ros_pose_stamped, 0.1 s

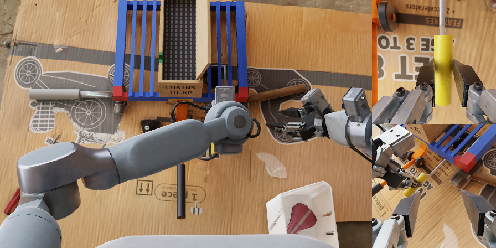R 380 -204 185, 30 64 -71, 68 -66 -32, 50. L 367 -69 56, 13 3 -99, -2 -100 -3, 20. Camera 107 12 1219, 25 0 -97, -1 -100 0
right_pose: {position: {x: 0.3801, y: -0.2045, z: 0.1849}, orientation: {x: -0.873, y: -0.303, z: -0.266, w: 0.276}}
right_gripper: {position: 0.0501}
left_pose: {position: {x: 0.3666, y: -0.0689, z: 0.0557}, orientation: {x: -0.998, y: 0.009, z: -0.065, w: 0.015}}
left_gripper: {position: 0.0200}

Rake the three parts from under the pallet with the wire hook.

right_pose: {position: {x: 0.3798, y: -0.2045, z: 0.1847}, orientation: {x: -0.873, y: -0.303, z: -0.266, w: 0.276}}
right_gripper: {position: 0.0504}
left_pose: {position: {x: 0.3326, y: -0.0680, z: 0.0526}, orientation: {x: -0.998, y: 0.012, z: -0.064, w: 0.015}}
left_gripper: {position: 0.0000}
